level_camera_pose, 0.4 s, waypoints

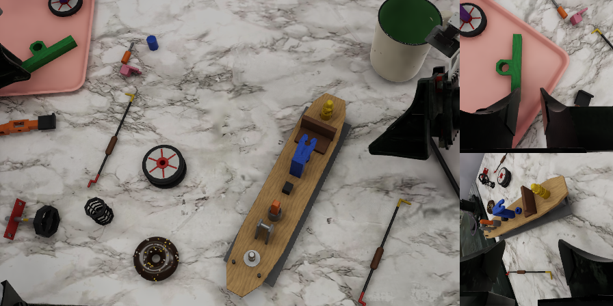R 198 598 295, -86 44 25, 50 63 59, 87. L -404 644 469, 66 58 48, 62 -5 -79, 31. Camera 697, -5 91 41, 100 5 0
R550650324414544525550563559087 L399661367566558548562495421031

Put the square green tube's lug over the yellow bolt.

R550650324414544525549563560087 L399658368566557549562497421031
